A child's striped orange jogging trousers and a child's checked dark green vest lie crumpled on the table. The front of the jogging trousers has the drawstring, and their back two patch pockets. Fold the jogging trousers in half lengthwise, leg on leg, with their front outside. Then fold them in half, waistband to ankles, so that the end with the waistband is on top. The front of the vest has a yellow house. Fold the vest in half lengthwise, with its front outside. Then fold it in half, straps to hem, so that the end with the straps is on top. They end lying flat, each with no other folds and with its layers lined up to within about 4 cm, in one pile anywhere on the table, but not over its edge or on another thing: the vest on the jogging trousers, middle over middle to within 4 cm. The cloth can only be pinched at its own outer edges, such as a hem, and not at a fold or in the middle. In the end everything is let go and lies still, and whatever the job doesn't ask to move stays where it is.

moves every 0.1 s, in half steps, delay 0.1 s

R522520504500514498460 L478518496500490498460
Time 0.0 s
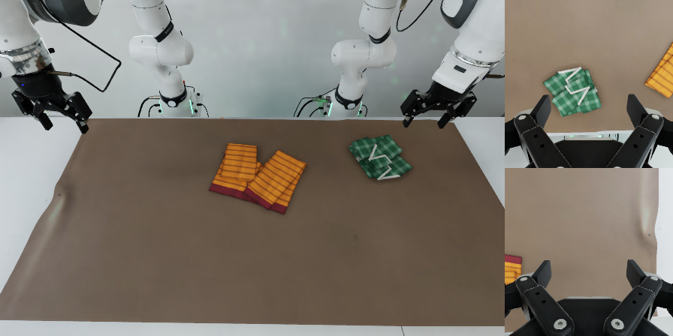C554 R392629368499599489401501512088e408585491 L610635379497600502400497503088e614585496

R544540506502528494460 L456536492500480496460
R548542506500528494460 L454540492498480496460
R560550508500532492469 L442550488498476496472
R564554512498538492484 L438554488496474494488
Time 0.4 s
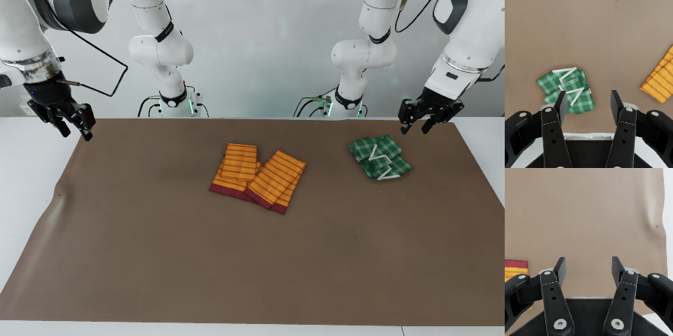C554 R397635368500600492403502525046e409585491 L605639378498600502400498493046e613585496

R554542514498532492494 L450544490496478494500
R562544520496536492500 L444548490496476492500
R566546522496540490500 L444552488496472492500
R558536522496534490500 L454544490494478492500
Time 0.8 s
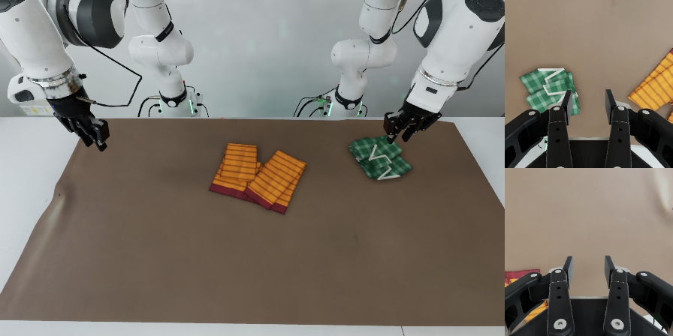C554 R405643368501600493410504543041e410585492 L596646377498600502402499480041e612586495

R562542524498534490500 L448550488494476490500
R564546524498538490500 L444552488494474490500
R554538520496532492500 L454544490496478492500
R560542520498536492500 L448548488494476492500
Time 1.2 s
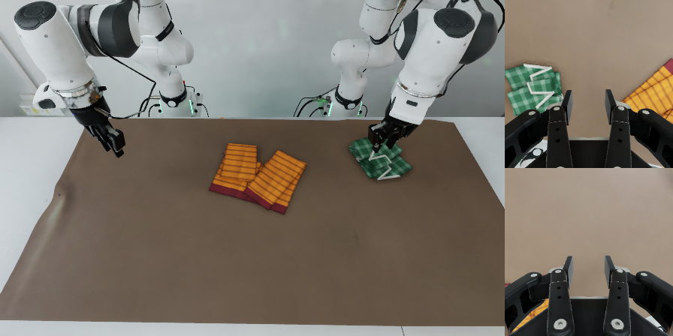C554 R413651370503600494419506558041e411584493 L588653376500600501405500468041e611586493

R566546522498540490500 L446552486494472492500
R556536520498534492500 L454544488494478492500
R560540520498536492500 L448548488494476492500
R564544520498540490500 L444552486494474492500
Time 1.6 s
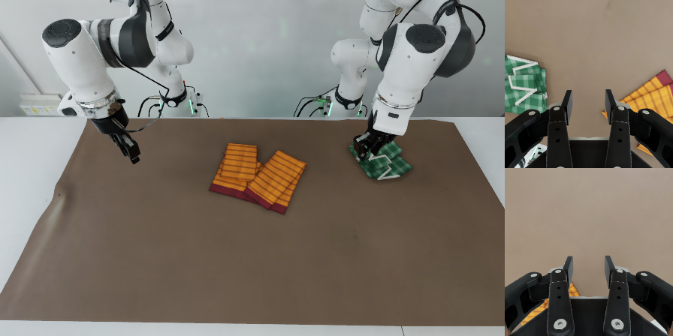C554 R421658371504600495431507572041e412584494 L581659374502600500410502457041e609587490

R554534518498532492500 L452542486494478492500
R558540520498534492500 L446548486494476492500
R564544520498540490500 L442552484492474492500
R554536518498534492500 L452542486492478492500
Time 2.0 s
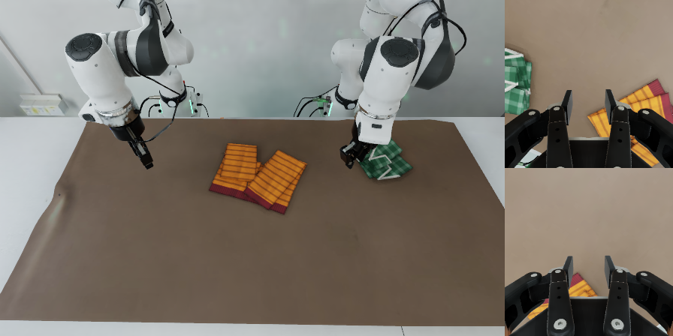C554 R429666372506600495446507584041e413584494 L573666373504600499417503445041e608588487

R558542518500536492500 L446548486494476492500
R564546518500540490500 L442550486492474492500
R554536514500534492500 L450542486492478494500
R560544512500534492500 L444544484492478494500
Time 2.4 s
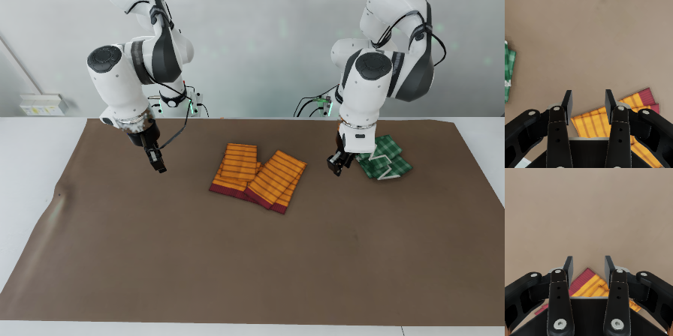C554 R437673375508600496462507592041e414584494 L565673372507600498424504435041e606590483

R566548510500538492500 L440548482492474494500
R560544508500534492500 L446540482492478494500
R566550506502534492500 L436544478492478496500
R570554504502536492500 L430546476492476496500
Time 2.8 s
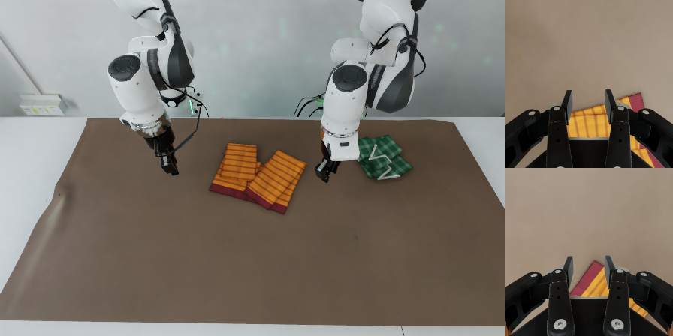C554 R447680377509599496481506598041e416585493 L556681371509600497434504425041e603592478

R566550502502534492500 L434542474494478496500
R574554502502536492500 L428544474494478496500
R578556504502536492500 L424546470492476496500
R580554504502536494500 L420548470492476496500
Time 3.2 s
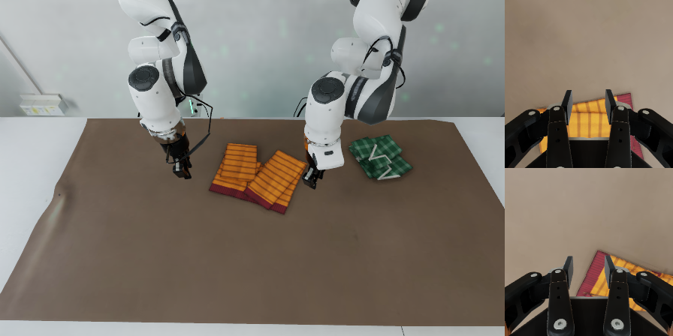C554 R455687378511599496496504600041e417585491 L548687369510599497442503419041e600595473

R584556506502534494500 L416550470492478498500
R586554506502534494500 L412550470492478498500
R588556504502534494500 L412552468492478498500
R564540502502524496500 L434536472494484498500
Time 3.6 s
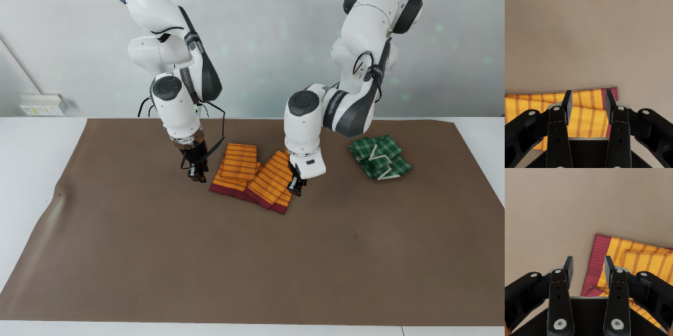C554 R467695380512599497514502599041e419586488 L536695367511599497452502412041e595600467

R558548500502522496500 L438544472494486498500
R552554498500520496500 L446548472494486498500
R548552496500518498500 L454548474494488498500
R538558496498514498500 L464550476494490496500
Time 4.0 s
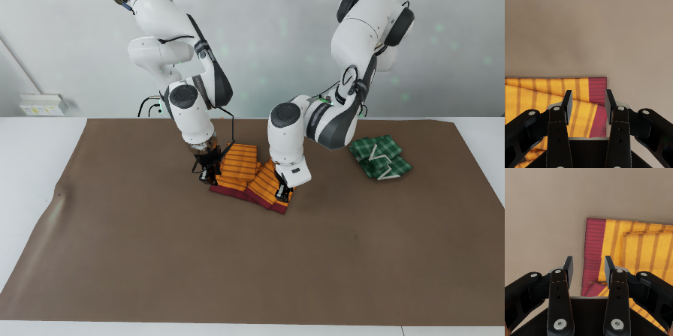C554 R475702382513599498524499597041e421588484 L528702366511599497458502409041e591606462

R524554494498508498500 L476548480494494496500
R514550492496506500500 L484542480492496496500
R508536492 L488530482492498498500
R506530492 L492524486494498498500
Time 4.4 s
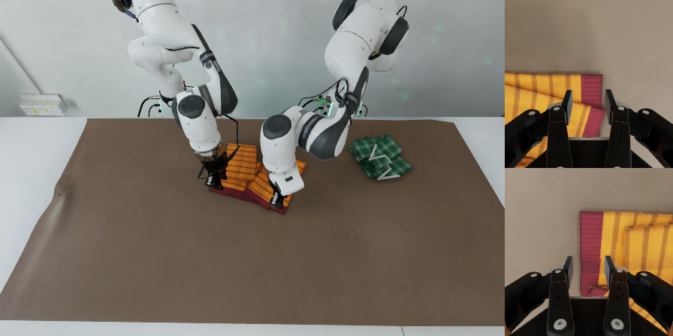C554 R477710382513599498527498596041e422590480 L526710365511599497461502408041e588609459

R506524492 L494518488494500498500
R504524494 L494518490494500498500
R504524494 L494520490494500498500
R504524494 L496522490494500496500
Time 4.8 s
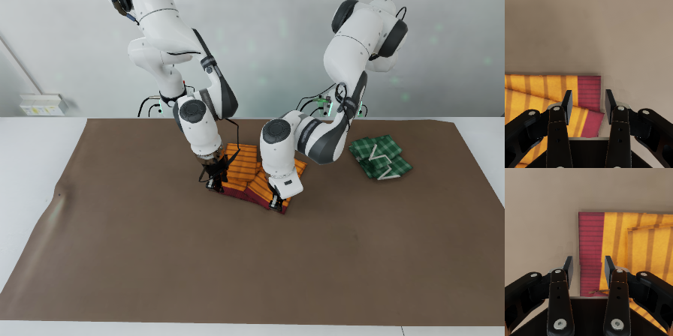C554 R477712382514599498527498596041e423591478 L525712364511599497461502408041e588611458

R504526492 L496522492494500496500
R504522492 L496520492494500496500
R502516492 L496512492494500496500
R502510492 L496506492494498496500
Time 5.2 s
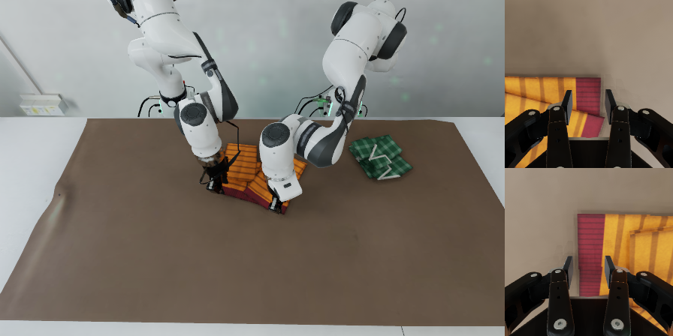C554 R477715382514599498527498596041e423591477 L525715364511599498460502408041e587611457

R502506492 L496502492492498498500
R502506492 L496500492492500498500
R502506492 L498502492494500498500
R502506494 L498502498
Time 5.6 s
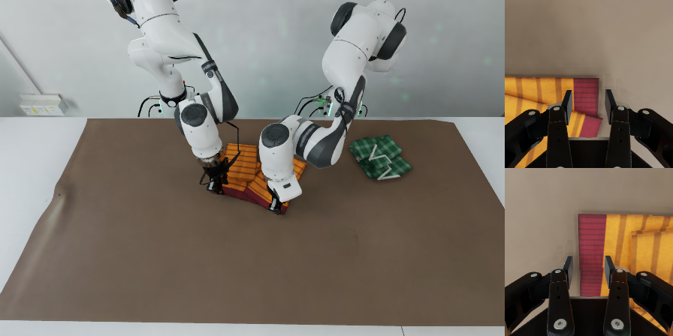C554 R478715381513599497528500596041e423591477 L525715363511599496461501408041e587612457

R502504496
hold
hold
hold
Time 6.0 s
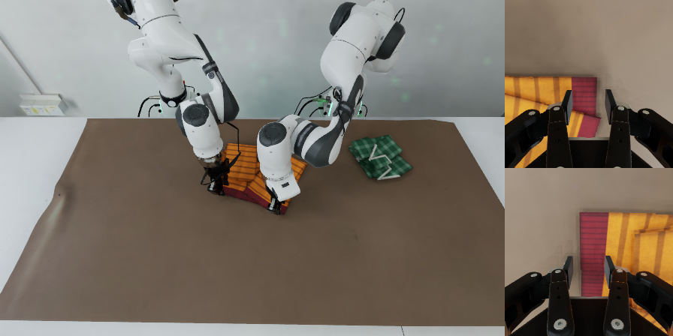C554 R478716381513599496528500596041e423592477 L525715363512599495461500408041e586612457

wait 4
R500502500 L502502500
R500506500 L502504500
R500506500 L502504500
R500504500
hold
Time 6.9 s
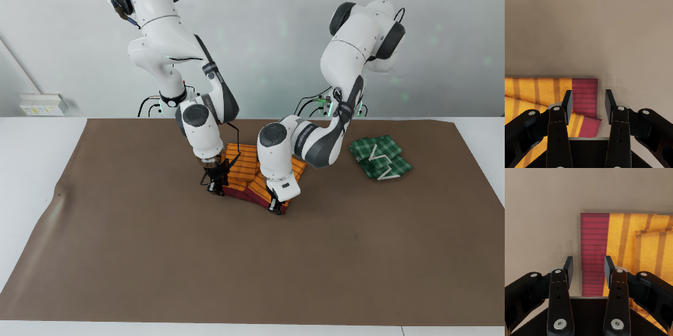C554 R478716381513599496528501596041e424592476 L525716363512599495461500408041e586612457

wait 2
R500504500 L500504500
R500508500 L500508500
R500508500 L500508500
R500506502 L500506500
hold
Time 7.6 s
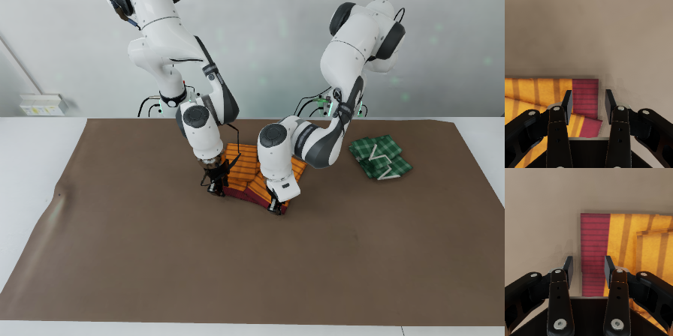C554 R478717381513599496528500596041e424592476 L525716364512599495461500408041e586612457

hold
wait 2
R498502500 L500504498
R500504500 L500506498
L500506498
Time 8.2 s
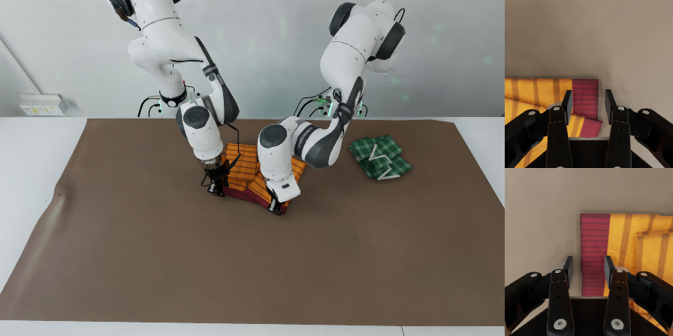C554 R478717381513599496528501596041e424592476 L525717364512599495461500408041e586612457

hold
hold
hold
hold
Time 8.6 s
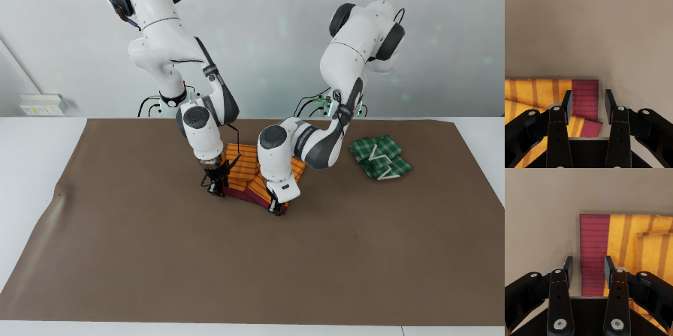C554 R478718381513599496528501596041e424592475 L525717363512599495461500408041e586612457

hold
R500504500 L500502500
R500506500 L500504500
R500506500 L500504500
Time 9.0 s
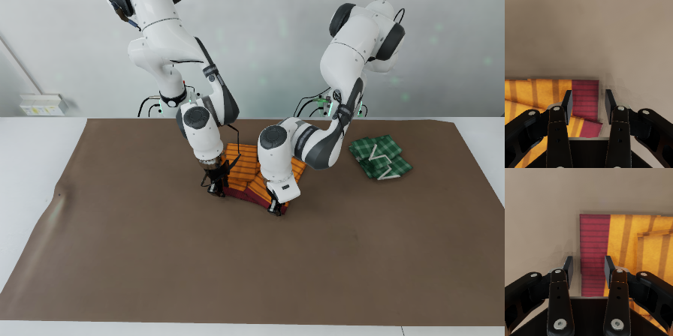C554 R478718381513599496528501596041e424592475 L525717363512599495461500408041e586612457

L500504500
hold
hold
hold
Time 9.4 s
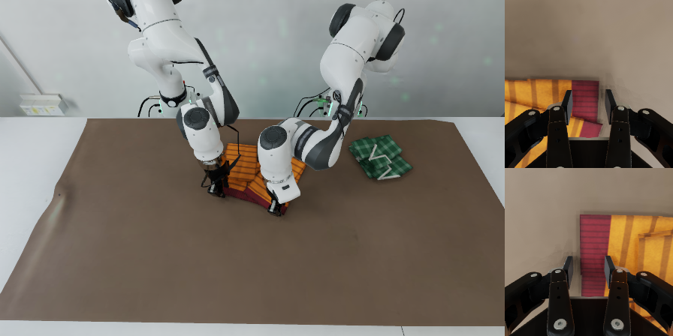C554 R478719381513599496528501596041e424593475 L525718363512599495461500408041e586612457

hold
R500502500 L500504500
R500506500 L500506500
R500506500 L500506500
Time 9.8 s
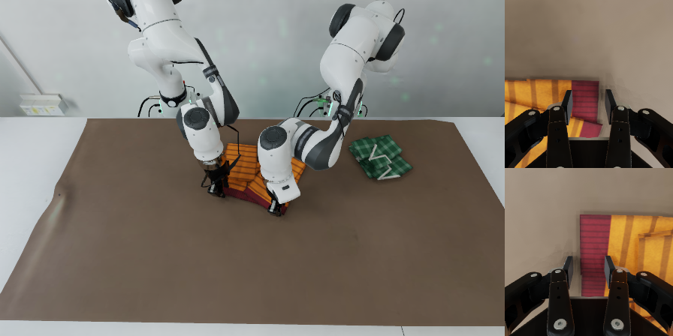C554 R478719381513599496528501596041e424593475 L525718363512599495461500408041e586612457

R500506500 L500506500
R500506500 L500506500
R500506500 L500506500
R500506500 L500504500
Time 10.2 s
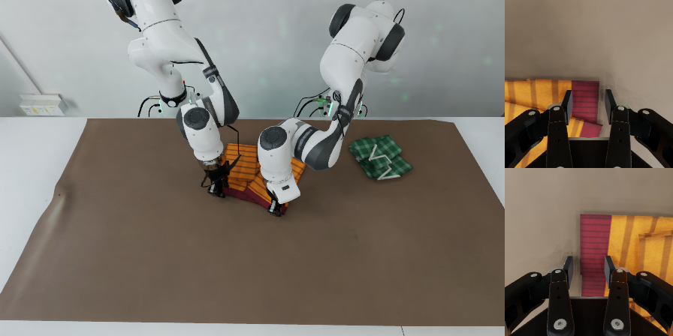C554 R478719381513599496528501596041e424593475 L525718363512599495461500408041e586612457

R500506500 L500504500
R500506500 L500504500
R500506502 L500504500
R500506502 L500504500
R500504502 L500504500
R500504502 L500504500
R500504502 L500504500
R500504502 L500504500
R500508502 L500508500
R500510502 L500510500
R500510502 L500510500
R500510502 L500510500
R500510502 L500510502
R500510502 L500510502
R500510502 L500510502
R500510502 L500510502
R500510502 L500510502
R500510502 L500510502
R500510502 L500510502
R500510502 L500510502
R500510502 L500510502
R500510502 L500510502
R500510502 L500510502
R500502502502500500460 L500500502500500498460
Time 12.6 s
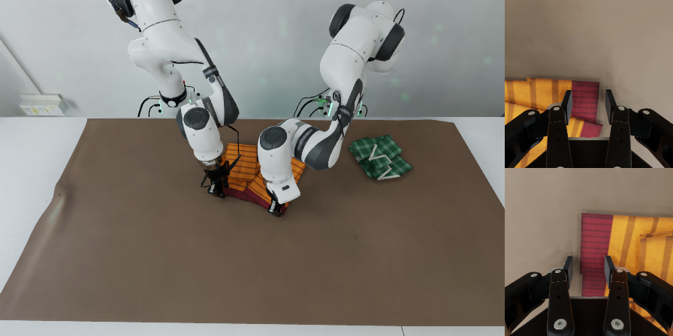C554 R478719381513599495528501596041e424593475 L525718363512599495461500408042e586612457

R500492502502500500460 L500492502500500498460
R500492502502500500460 L500492500500500500461
R498494504502500500475 L500496504500500500478
R498494508504500500488 L498496508502500500489
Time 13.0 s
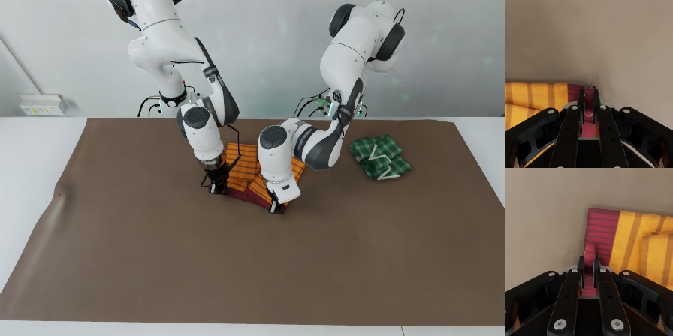C554 R478718380513599495528502596013e424592475 L525718362512599494461499408012e586612457

R498494506504500500488 L498496508502500500489
R496494506504500500488 L498496508502500500489
R496494506 L498496508
R496494506 L498496508
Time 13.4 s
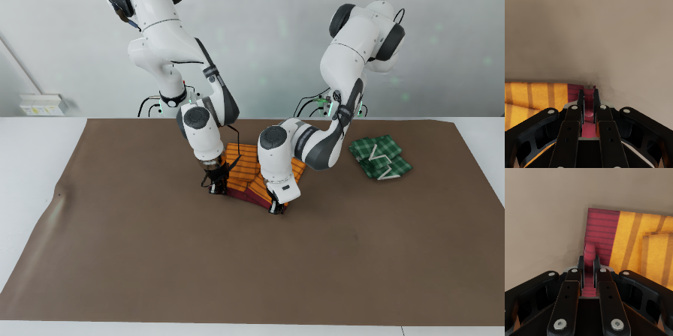C554 R478718380513599495528502596013e424593475 L525718362512599494461499408012e586612457

R496494506 L498496508
R496494506 L498496508
R496494506 L498496508
R498494506 L498496508
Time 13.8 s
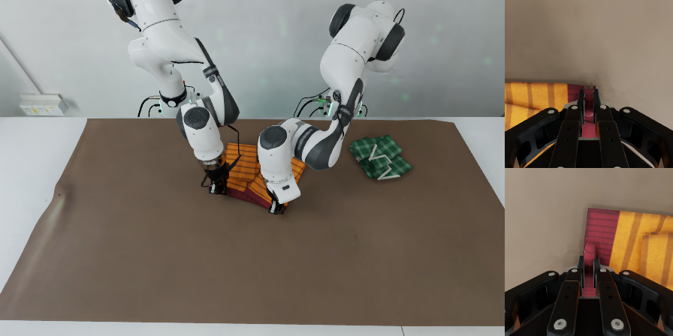C554 R478718381513599496528501596013e424593475 L525718362512599494461499408012e586612457

R500494504 L498496508
R500494502 L498496508
R502494500 L498496508
R502494500 L498496508
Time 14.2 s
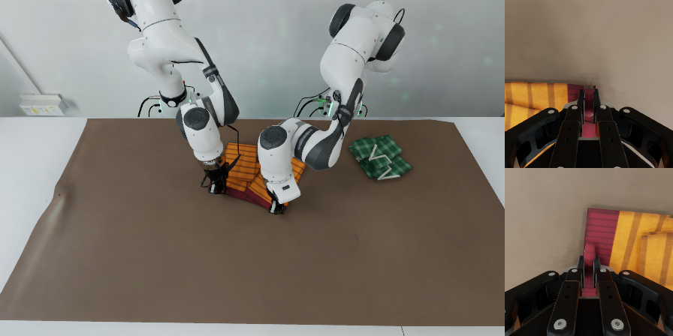C554 R478718381513599497528500596013e424593475 L525718362512599494461499408012e586612457

R502494500 L498496508
R500494500 L498496508
R500494500 L500496506
R500494500 L502496502
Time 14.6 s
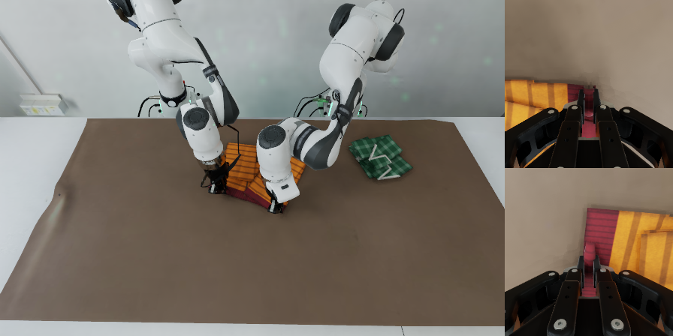C554 R478718381513599497528500596013e424593475 L525718364513599494460500408012e586612457

R500494500 L504496498
R502494500 L504496498
R502494500 L504496496
R502494500 L504496496
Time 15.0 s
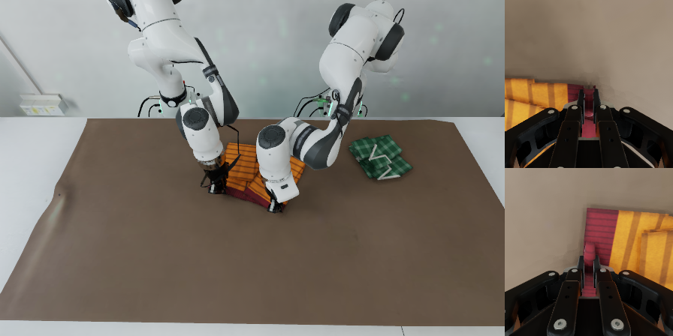C554 R478718381513599497528500596013e424592475 L525718364512599495461500408012e586612457

R500494500 L504496496
R500496500 L504496496
L504496496
L504496496
L504496496
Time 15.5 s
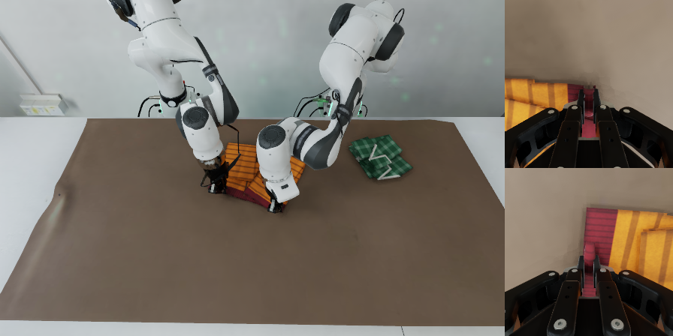C554 R478717381513599496528500596012e424592475 L525718364512599495461500408012e586612457

L502498498
R502454512 L506452508
R502408524498502502490 L512406520498498502490
R506366532496502502490 L520366530496498502490
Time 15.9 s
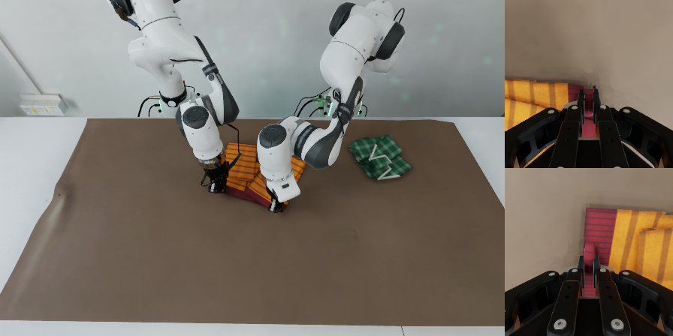C554 R478714382513599497528499596012e423591479 L525714364512599495462500408012e587609459

R508340538494502502490 L526342540496496502490
R516338542492502502490 L536340550496496500490
R522346540490502502490 L542350554496494500490
R530358538490500502490 L548362558496492500490
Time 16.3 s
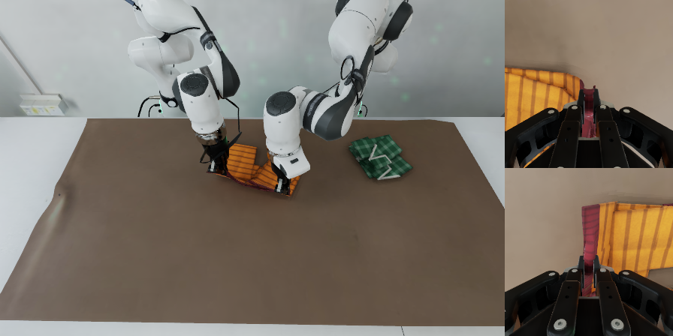C554 R480690387513599494526503597012e421585492 L530689369512599493465497406012e592600469

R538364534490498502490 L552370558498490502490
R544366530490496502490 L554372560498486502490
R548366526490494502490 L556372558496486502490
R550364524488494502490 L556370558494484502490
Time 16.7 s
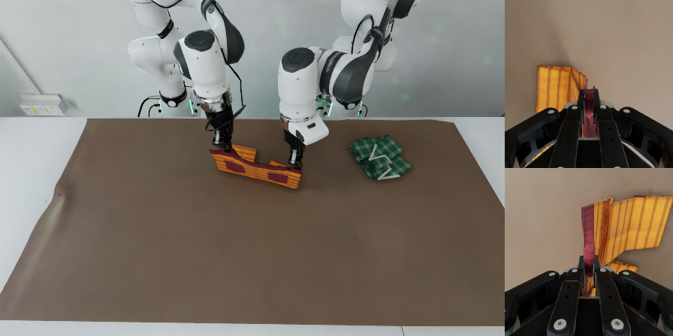C554 R486667395512599489520508598010e419583505 L539665379512599492471496404010e599591483

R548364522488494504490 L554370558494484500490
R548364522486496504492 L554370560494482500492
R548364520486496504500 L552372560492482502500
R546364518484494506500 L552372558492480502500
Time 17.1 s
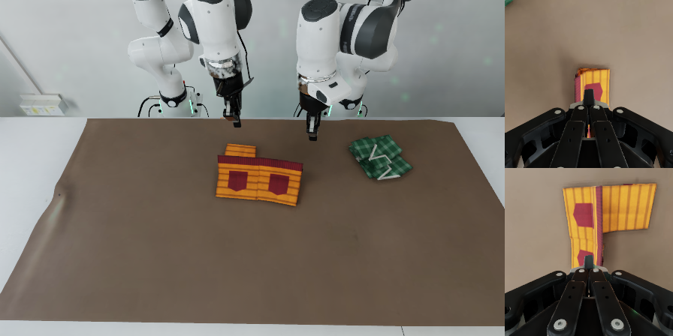C554 R494646401513598484514514598000e418582511 L548645389512599491479493403001e604587494

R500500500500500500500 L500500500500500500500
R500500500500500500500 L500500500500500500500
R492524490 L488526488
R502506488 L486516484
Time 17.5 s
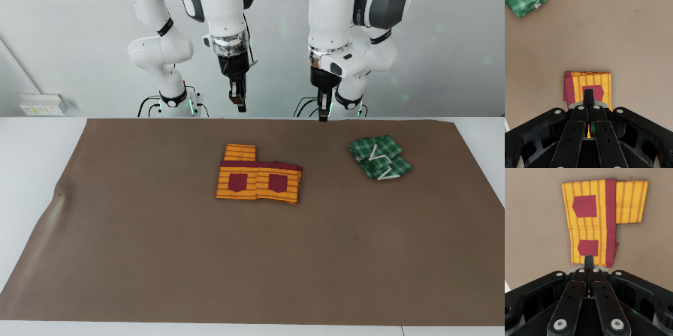C554 R495644403512598485512514598000e418582513 L550642392513599491480494402001e606585499

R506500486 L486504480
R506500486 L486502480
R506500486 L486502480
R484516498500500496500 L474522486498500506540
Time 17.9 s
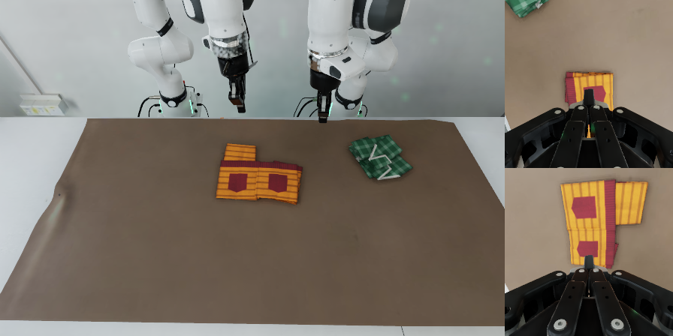C554 R495644403513598485512513598000e418582514 L550642392513599491480494402002e606585499

R464534510502500494500 L462544492500498508540
R444550524504498494500 L456564500502498510538
R446544526 L462558504502496508525
R440544536500500496500 L462560508502494508512
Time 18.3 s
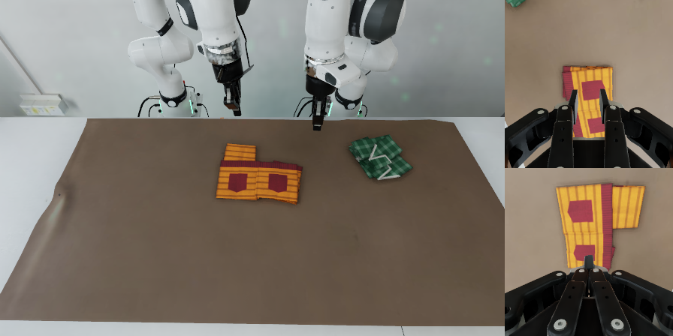C554 R489650404514598489511509599000e417582516 L546649392508599492480494402040e605585498

R438544542500500494500 L460560510500494510500
R432550546500498494500 L456566514500494510500
R442542536498498494500 L464556512500494508500
R440544538498500494500 L464556514502494508500
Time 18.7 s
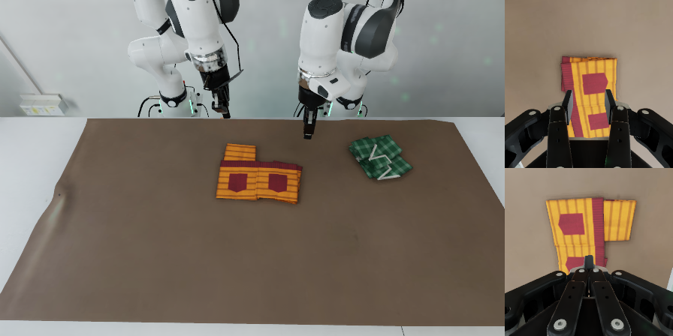C554 R480656410516598492510506599000e414583522 L541658394504600494482495402041e605585498

R440546540500500494500 L460558516502494510500
R434552542502498494500 L456564516502494512500
R444542534 L462554514500496508500
R444542536500498494500 L460558514500496508500
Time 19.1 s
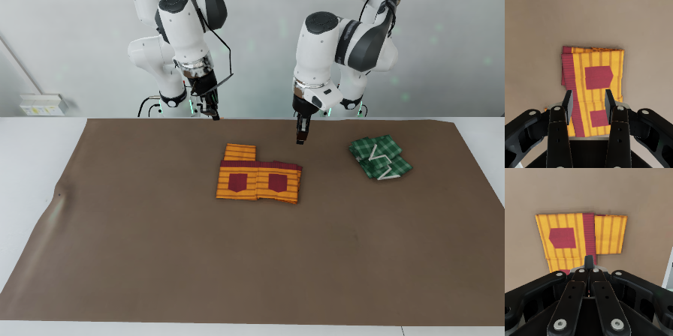C554 R471664415518598495509503600000e411583528 L537666396499600496484496401041e605585498

R442544538500500494500 L456560514502496510500
R436550542500498492500 L450566516502494510500
R446540534498500494500 L456556514502494508500
R444542536498500494500 L452562516502494508500
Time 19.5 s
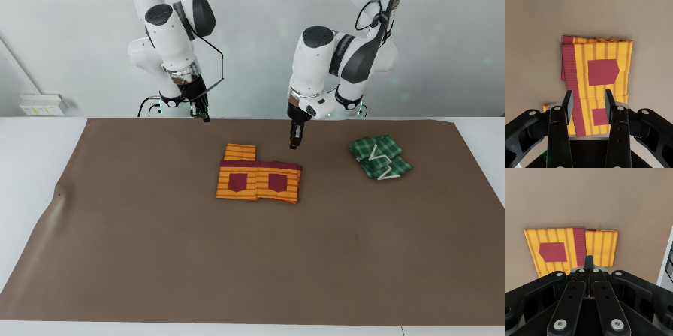C554 R463671420521598499508500600000e408584533 L533674399494600497486496401041e604586497

R442542536498500494500 L446568518502496510500
R434548540500498494500 L440578522502496512500
R446536530 L450562518502496510500
R456528524 L448564520502496508500
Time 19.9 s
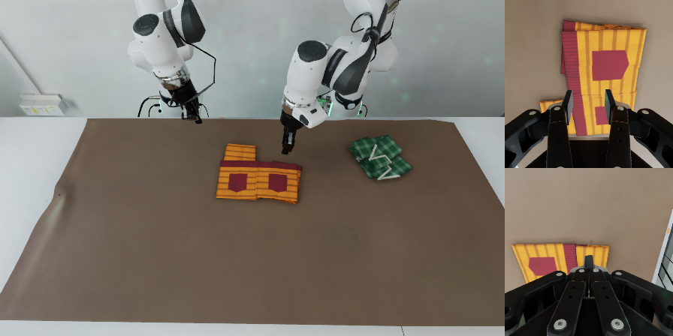C554 R454679426523597502506497600000e406586537 L526685402489599498488497401041e603586495

R464522518496502496500 L442564520502494506500
R466520518 L434572524502494506500
R470516512 L440560522502496506500
R478508506 L440566520502496504500
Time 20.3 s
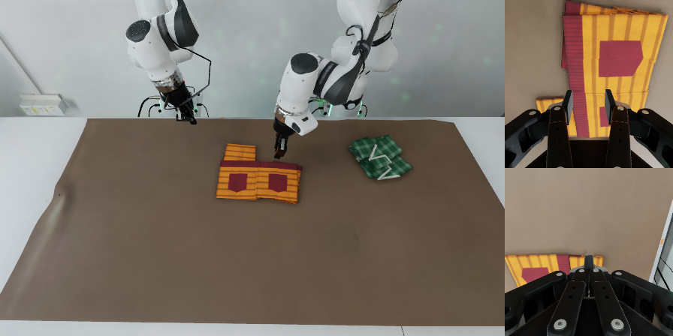C554 R450682429524597503506496600000e405587540 L521694405487599499490498401041e601587492

R486502502 L444570518
R492498500 L446568516
R492496498 L456568512500498502500
R492496498 L466562506
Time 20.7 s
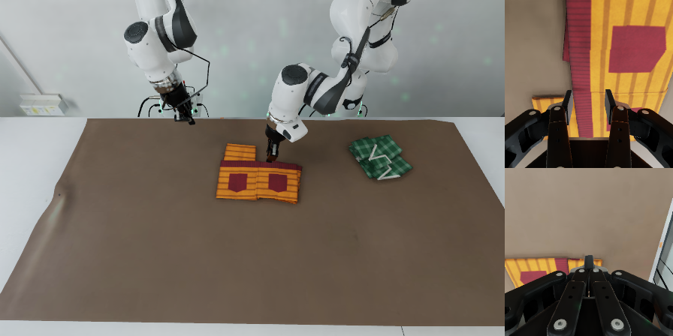C554 R450682429524597502506496600000e405587541 L515704408485599500492499400041e598589488

R492496498 L476554502
R494496498 L480540500
R496498500 L482532500
L484528500
